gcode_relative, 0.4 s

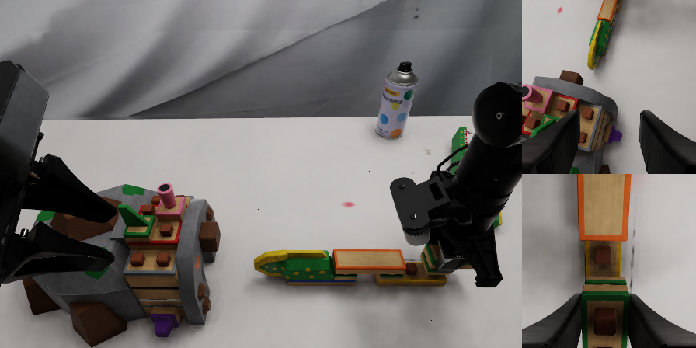R 302 -241 57, 2 1 -100, 100 -3 2, 31. L 215 142 233, 23 -60 -77, -97 -23 -11, 43. Camera 27 -15 471, 73 4 -68, 0 -100 -5

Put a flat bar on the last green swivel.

T1 G91 G1 X3.4 Y0.1 Z9.9 A0.1 B-0.1 C0.0 S19.5
T2 G91 G1 X0.0 Y0.0 Z0.0 A0.0 B0.0 C0.0 S43.6
